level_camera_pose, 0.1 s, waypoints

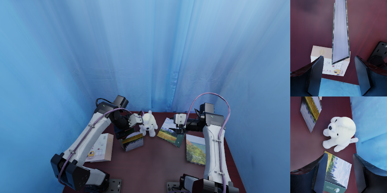R 134 590 359, -87 37 33, 13 -47 87, 47. L -130 663 346, 32 94 10, 25 1 -97, 59. Camera 881, -1 72 69, 100 1 0
R533648340413537533513453587047 L468666337532594510525501403059

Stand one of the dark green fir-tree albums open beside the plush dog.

R533648340414538533513454588047 L470674337533594508525499403060
